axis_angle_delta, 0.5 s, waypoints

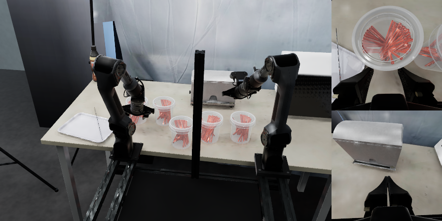R 380 -163 132, 73 22 -65, 29 -96 0, 0. L 224 303 63, 50 21 -84, 21 -97 -12, 64. Camera -966 -34 836, 85 14 -52, 16 -99 0

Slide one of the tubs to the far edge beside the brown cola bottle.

right position: 0.0 0.0 0.0; rotation: 0.31 0.77 -0.55 0.2
left position: 6.4 3.2 -0.5; rotation: -0.38 -0.17 0.91 7.7; gripper: 6.4
